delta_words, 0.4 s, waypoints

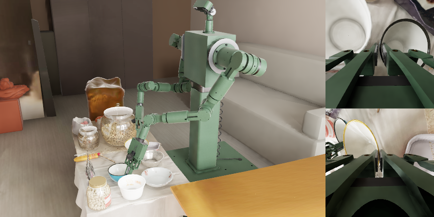R -157 840 1722, -4 89 -46, 7 46 88, 3. L -198 919 1427, -36 93 -13, -70 -17 69, 10. Base. Camera 976, 0 34 94, 100 0 0

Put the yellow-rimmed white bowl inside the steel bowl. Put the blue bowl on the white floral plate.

R right 0 tipaway 0 close 3 L left 2 up 1 tipaway 0 close 10 B500500500
